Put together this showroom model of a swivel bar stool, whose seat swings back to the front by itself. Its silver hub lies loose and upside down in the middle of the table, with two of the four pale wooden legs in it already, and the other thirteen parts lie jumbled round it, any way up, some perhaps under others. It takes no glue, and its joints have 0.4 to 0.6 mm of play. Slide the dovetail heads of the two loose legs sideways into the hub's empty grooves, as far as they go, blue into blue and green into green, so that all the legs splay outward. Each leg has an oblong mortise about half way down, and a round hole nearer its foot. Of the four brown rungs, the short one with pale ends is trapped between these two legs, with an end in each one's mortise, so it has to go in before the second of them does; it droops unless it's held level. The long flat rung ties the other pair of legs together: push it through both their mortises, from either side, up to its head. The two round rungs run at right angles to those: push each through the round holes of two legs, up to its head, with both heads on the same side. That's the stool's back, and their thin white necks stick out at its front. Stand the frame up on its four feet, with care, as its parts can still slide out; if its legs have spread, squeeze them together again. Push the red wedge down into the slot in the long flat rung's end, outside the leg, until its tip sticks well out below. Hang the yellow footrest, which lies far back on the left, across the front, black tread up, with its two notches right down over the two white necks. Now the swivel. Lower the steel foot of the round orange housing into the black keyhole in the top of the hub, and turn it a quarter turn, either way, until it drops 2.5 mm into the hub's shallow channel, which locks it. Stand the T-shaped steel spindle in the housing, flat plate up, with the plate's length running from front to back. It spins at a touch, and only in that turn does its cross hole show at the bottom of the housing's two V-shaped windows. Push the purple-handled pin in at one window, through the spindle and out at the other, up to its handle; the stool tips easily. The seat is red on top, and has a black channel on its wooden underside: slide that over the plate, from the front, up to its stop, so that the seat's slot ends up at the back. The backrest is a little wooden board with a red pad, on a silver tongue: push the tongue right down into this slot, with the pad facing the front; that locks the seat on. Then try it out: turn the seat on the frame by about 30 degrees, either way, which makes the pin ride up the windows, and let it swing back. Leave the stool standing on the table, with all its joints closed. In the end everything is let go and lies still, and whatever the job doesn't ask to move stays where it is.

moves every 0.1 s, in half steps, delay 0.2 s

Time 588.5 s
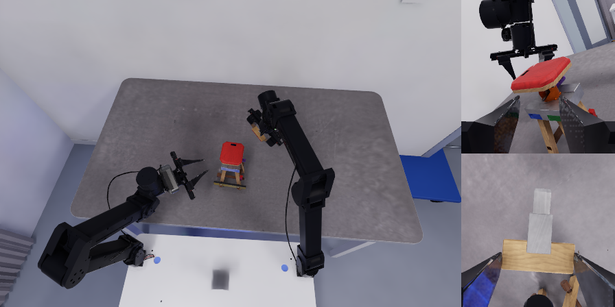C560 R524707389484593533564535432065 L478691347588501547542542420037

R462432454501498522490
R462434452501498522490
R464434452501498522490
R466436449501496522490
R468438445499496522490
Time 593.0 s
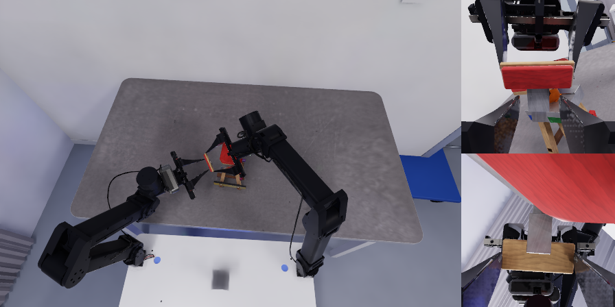C560 R479683345415552488540548422065 L478691347589500546542542420037

hold
hold
hold
L506498506
L510496510
L512496509
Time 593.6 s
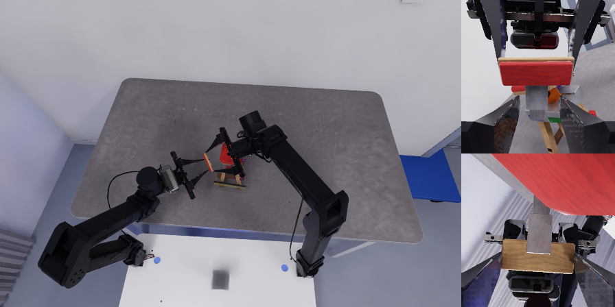C560 R479682344415551488540549422065 L478691347589500546542542420037

L508498508502500502500
L508498508
L510500508
L512502507
L506502506500498500463
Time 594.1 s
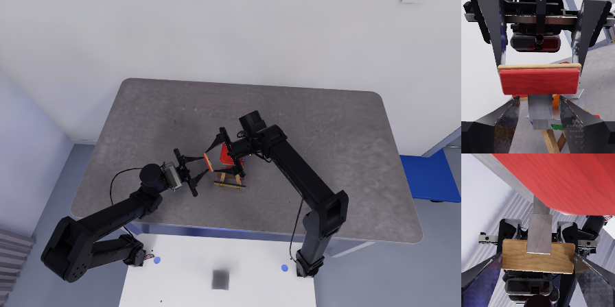C560 R479682345415551488540549422065 L481690349589500545541544420037

L502500502500498500463
L500500500500498500479
L500500502500498500479
L500500500500498500479
hold
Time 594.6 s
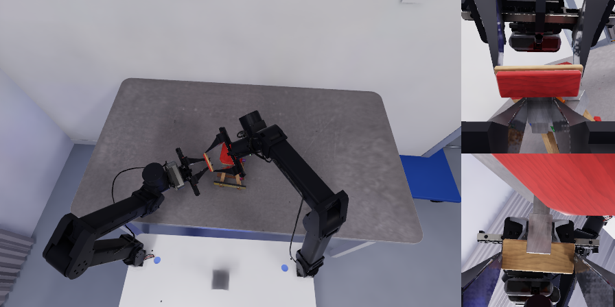C560 R479682345415551488540549422065 L482690349589500546541543420021

hold
hold
hold
R500500500498500500514
R500500500498500500512
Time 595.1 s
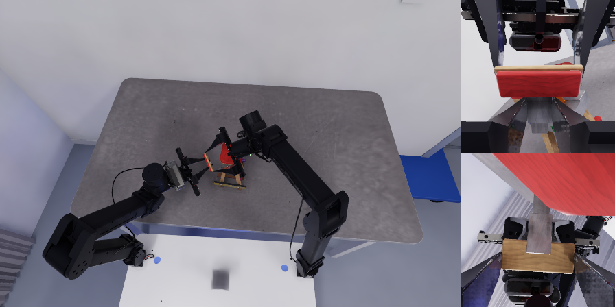C560 R479682345415551488540549423065 L482690349589500546542543420021

R500500500498500500510
hold
hold
hold
hold
hold
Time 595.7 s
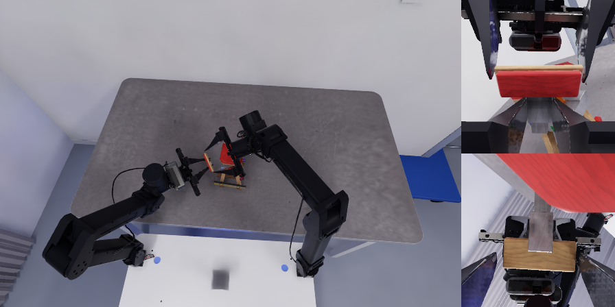C560 R479681344415551488540548422075 L482690349588500547542543420021

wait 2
R512488503502502498500 L488492501492496498490
R524478505506504498500 L478484499486492499490
R550476508516502497500 L482474507476484497490
R568480509526498499500 L491470514468478495490
R550488506520496499500 L497482512476484497490
R546494500526494499513 L501490518476482497490
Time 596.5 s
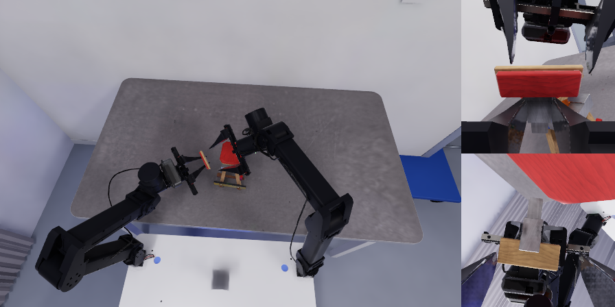C560 R487677346415552493540554426075 L479685350584504554549534420021

R554498496534490498513 L507486524472478497490
R566496497542490498507 L509478532470472495490
R564500495544488496500 L512484534468470497490
R560502491544488496500 L516492533468468497490
R560504489544488494500 L516494533470466497490
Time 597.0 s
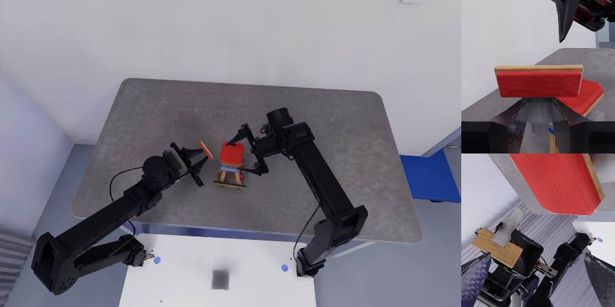C560 R499677346416554500543568441086 L481681354575514564562519424021

R556504489544488492500 L517494531474464497490
R555506487544488492500 L519492529476464497490
R551508486544486492500 L521490525478462497490
R547510486544486490500 L521490523480460497490
R542512488544484490500 L523490521484460499490
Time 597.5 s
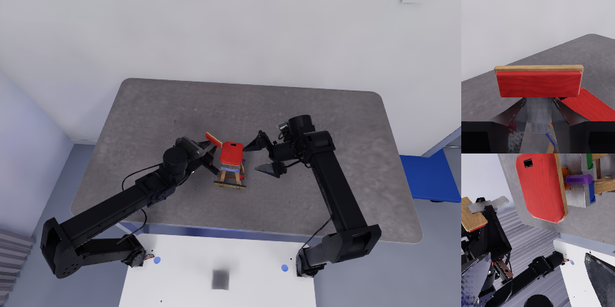C560 R514678343418555512551582473086 L487678361555529579582503442021

R540512490544484490500 L525490519488458499490
R534514492544482490500 L535490520492456498490
R528512495544482492500 L541492524496456498490
R522514501544482492500 L541506526498460500490
R518514505544482494500 L539518526502466500490
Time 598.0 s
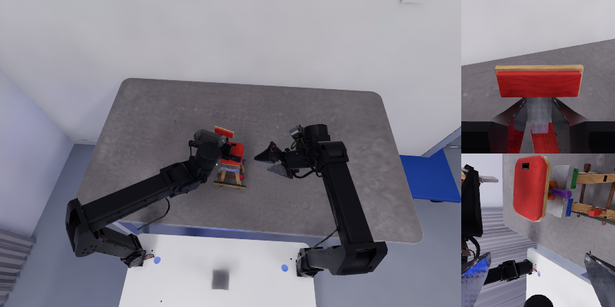C560 R523682341420556520558581505086 L497675366528536589595499470021

R512514509544480496500 L525530517502478500490
R509512512544480496500 L508534508502488498490
R503512516544480496500 L502516504502494496490
R501514520544480498500 L502506502
R495514522544478500500
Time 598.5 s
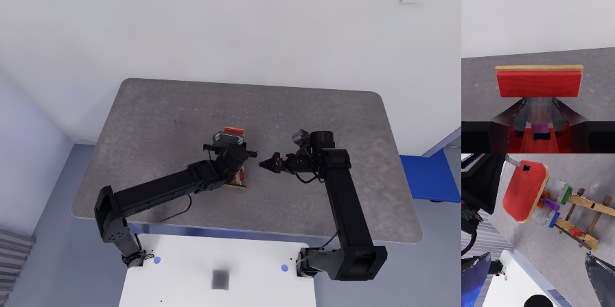C560 R526687343419553525559573534086 L502680370515536592599500484021

R489514525544478500500
R485514527544478502500
R481516527542478502500
R475516527542476504500
R471516525542476504500
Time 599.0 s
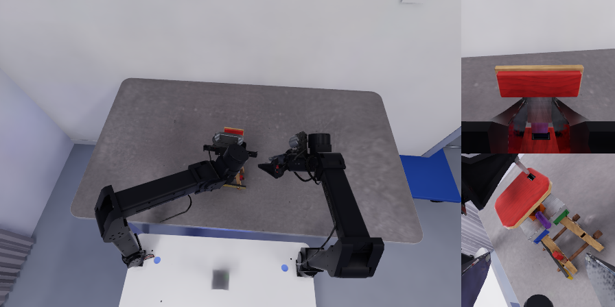C560 R525692349416546528552557563086 L502680370514535593599499485021

R471516523542476506500
R469514519542476506500
R469514515540478506500
R469514513540478508500
R468516509540478508500
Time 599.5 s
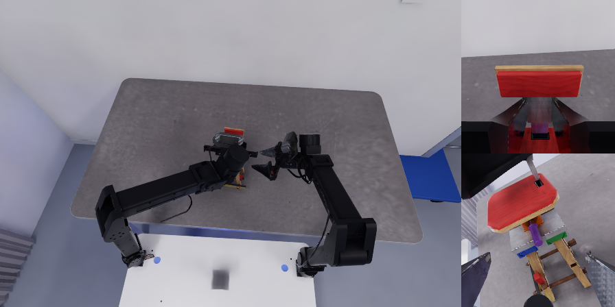C560 R519698355410536525538536585086 L502681370514535593599499486021

R468516505542478508500
R480506501528484505500
R482502499524486505500
R480504497522488505500
R480508495522488505500
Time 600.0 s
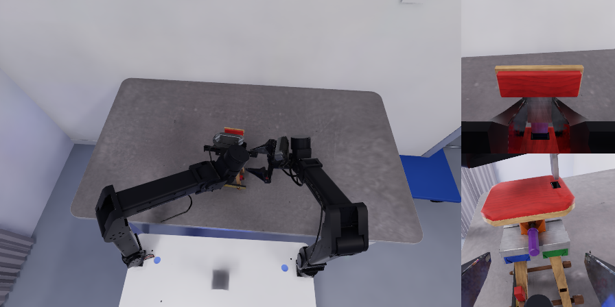C560 R513703358406526520524513596086 L502681370514535593599499486021

R488504497514492503500
R488502497508494504500
R486502497506496502500
R484504497
R484504499502498502500
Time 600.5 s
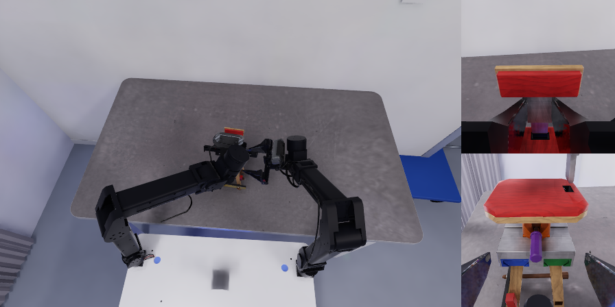C560 R509704358404522517517501598086 L502681370514535593599499486021

R488506501
R494504500
hold
hold
hold
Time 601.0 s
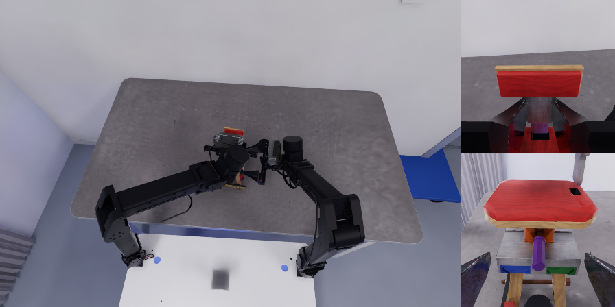C560 R507705359404521516516500599086 L502681370514535593599499486021

hold
hold
hold
R492502502
R484504503
R482508503500500498500
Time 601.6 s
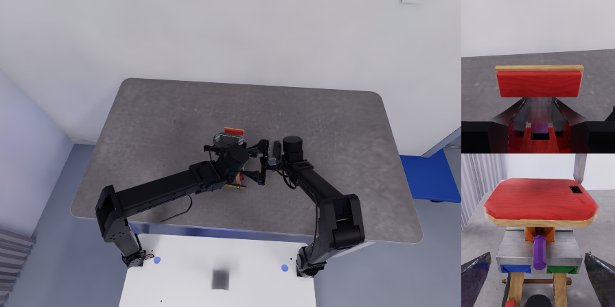C560 R507705358404521516516500599086 L502681370514535593599499486021

R486508505
R492504504
R492500504
R488500505
R484502505
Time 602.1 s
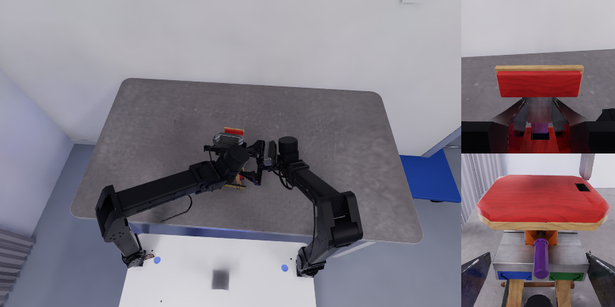C560 R503707359404522516516501599086 L502681370514535593599499486021

R490500504500500500460
R498498504500500500460
R500498500500498500460
R500498498500498500460
R500498498500498500460
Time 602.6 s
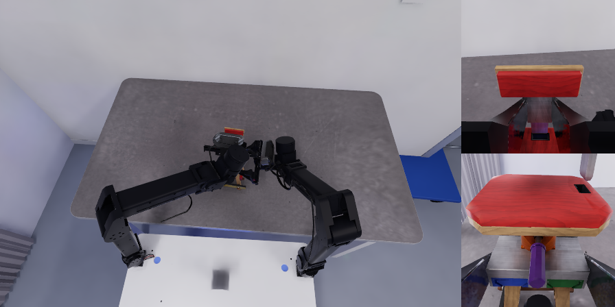C560 R502707359404523516517500599078 L502681370514535593599499486021

hold
hold
hold
hold
L500504500498502500490
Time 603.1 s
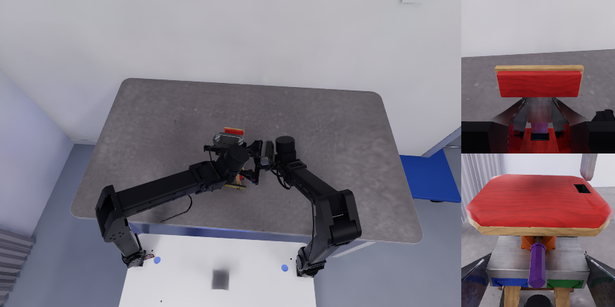C560 R502707359404523516517500599078 L502681370514535593599499486021

L500506500496504498490
L500506500
L498506500
L498504500
hold
hold
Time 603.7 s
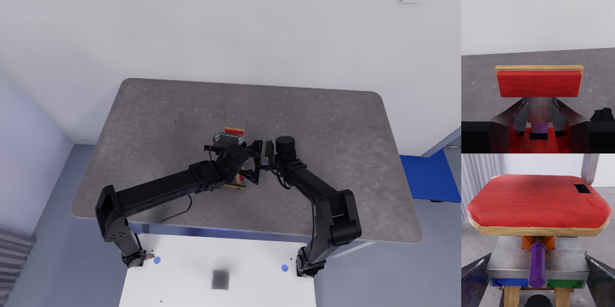C560 R502707359404523516517500599078 L503681370515536592599498484021

hold
L498502498
L500500496
hold
hold
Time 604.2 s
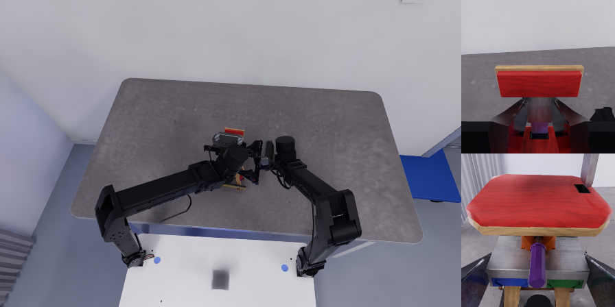C560 R502707359404523516516500599078 L502682370515537592599498484021

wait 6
L498500500
L498506500
L498512500
L500512504
L500510506
L500512508498500500490
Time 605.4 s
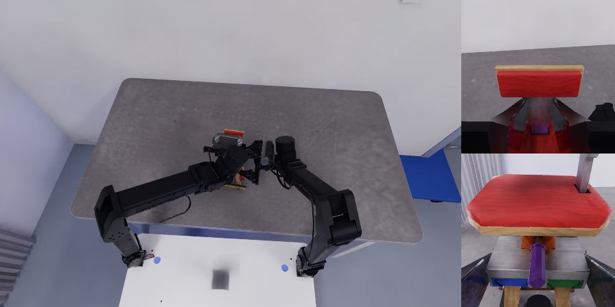C560 R502707359404523516516501599078 L502683369516537592599498484021

L500516508494500500490
L502514506
L502510504
L502506504
L500506504
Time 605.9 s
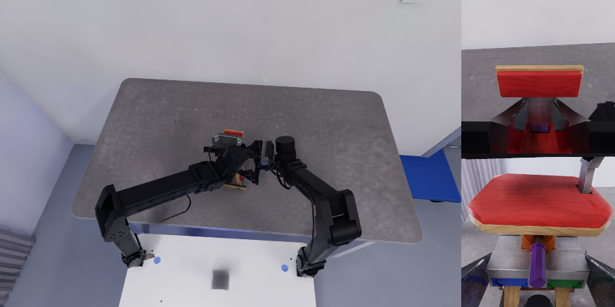C560 R502707359404523516516501599078 L502684370516538591599497484021

L500504504
L500504504
L500504504
hold
hold
hold
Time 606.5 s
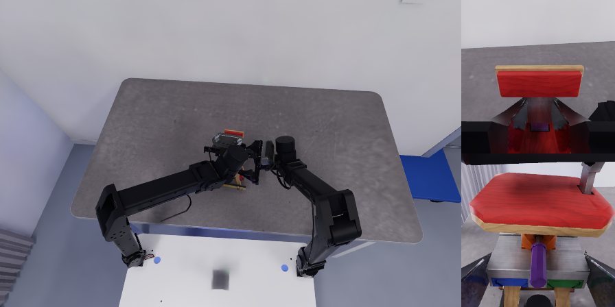C560 R502707359404523516516501599078 L502685370516539591599498484021

hold
L500500500
L500502500502500502490
L502504500500500504490
L504506500498500506490
L502506502494500504490
L500508504492500502490
L498510502494502498490
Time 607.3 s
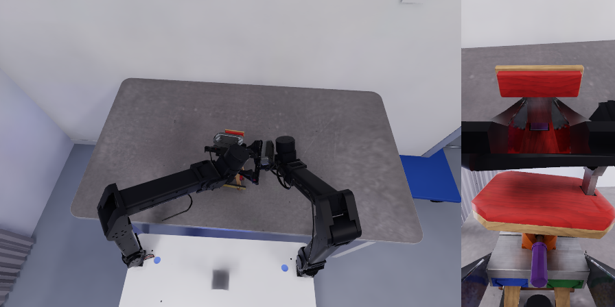C560 R502707359404523516516501599078 L503685371515540591599499484021

L498510500496502496490
L498510498498502496490
L498504496502500494490
L498506494504500498490
L498506494506500500490
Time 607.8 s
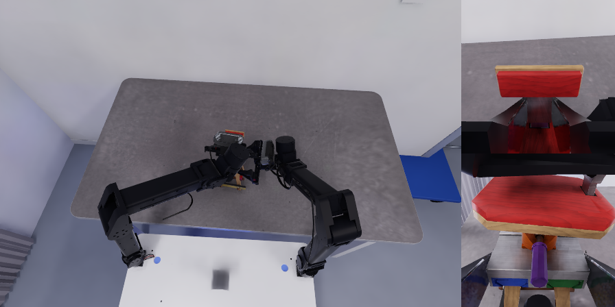C560 R502707359404523516516501599078 L503687371516542589599497484021

L500508496504500506490
L502510498500500508490
L502514502496500508490
L502516504494502506490
L500516502494502502490
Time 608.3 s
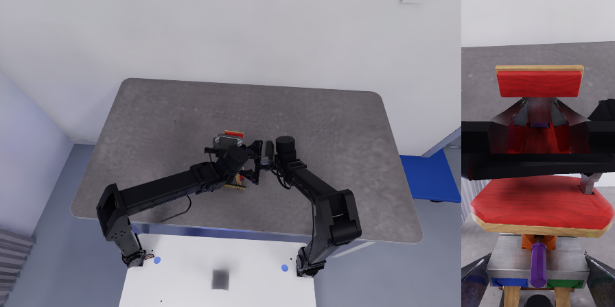C560 R502707359404523516516501599078 L503686371515539591599497484021

L500518498496502498490
L500518498
L500518498
L500518498
L502518498
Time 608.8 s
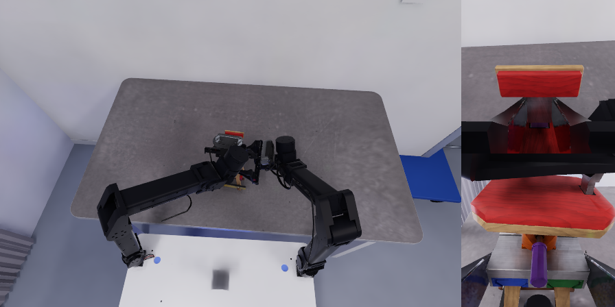C560 R502707359404523516516501599078 L503686371515539591599497485021

L502518498
L500518498
L502518498
L502516498496502504490
L502516498496502504490
L502516498496502504490
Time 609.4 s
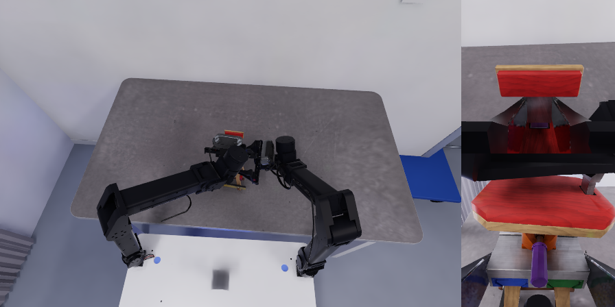C560 R502707359404523516516501599078 L503686371515539591599496485021

L502514498496502504490
L502514498496502504490
L502514498496502504490
L502512498496502504490
L502512498496502504490
L502514498496504504490
L502514498
L502512496
L502512496496502504490
L502514496496502504490
L502506496500502504490
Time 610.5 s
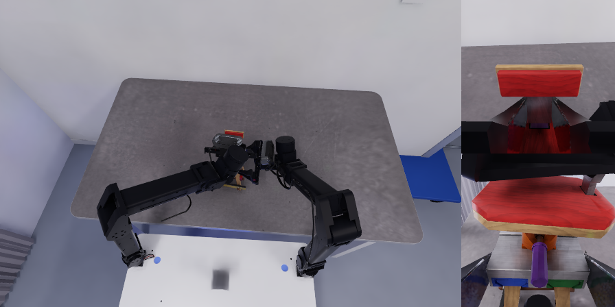C560 R502707359404523516516501599078 L503687371516539591599496485021

L502500494504502504490
L500502498500502500490
L496504502496500498490
L498506502494502500490
L500506502492502502490
L502506500494502506490
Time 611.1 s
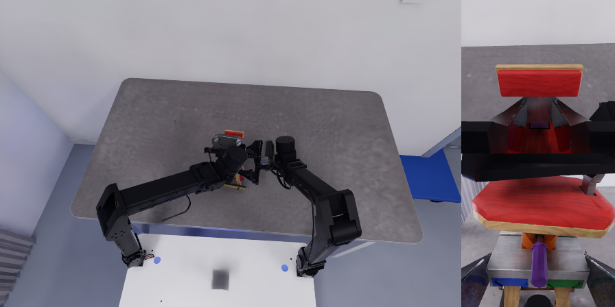C560 R502707359404523516516501599078 L503687371517539591599495484021

L504498500498500508490
L502490500504498508490
L502490498508498506490
L500492496510498502490
L498492496512498497490
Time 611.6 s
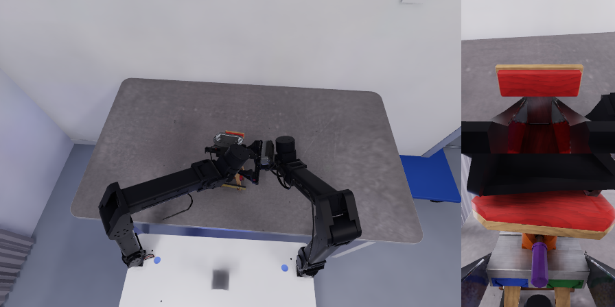C560 R502707359404523516516501599078 L503689371516543589599498484021

L496492498506500496490
L496494500502500494490
L496496502498500496490
L498498502494500496490
L500498500496500502490
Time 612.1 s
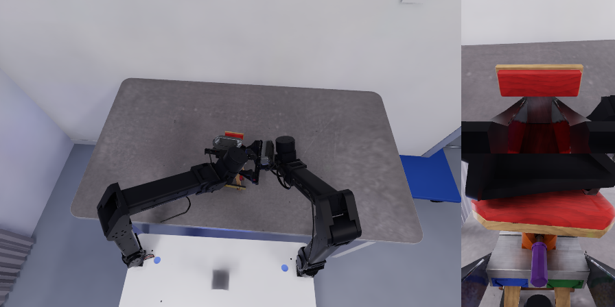C560 R502707359404523516516501599078 L503689371516539591599496484021

L502498498502500506490
L502498498504500506490
hold
hold
hold
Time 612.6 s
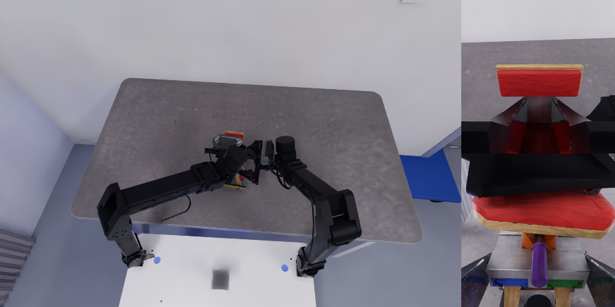C560 R502707359404523516516501599078 L503689371517540590599496484021

hold
hold
hold
hold
L502498500500506500490
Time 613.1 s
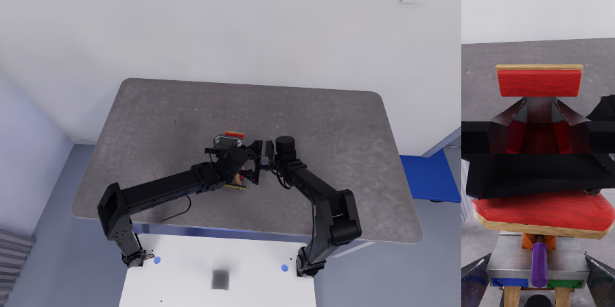C560 R502707359404523516516501599078 L503689371516540590599497484021

L506498498500512500490
L512498495500524498490
L514496495498532498490
L516494493498536498490
L518494491500538498490
